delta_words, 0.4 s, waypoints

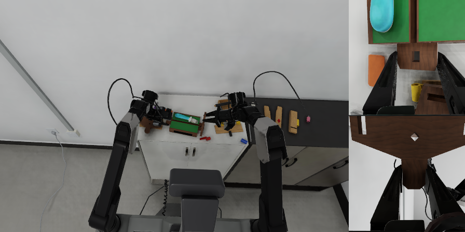R 156 815 541, -84 51 21, -25 -1 -97, 28. L -34 903 584, 63 76 17, -21 37 -90, 44. Camera 927, 0 83 56, 100 0 0

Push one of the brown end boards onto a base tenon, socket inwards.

R left 14 up 1 away 3 ccw 1 tipleft 1 close 28 L right 1 tipaway 0 close 44
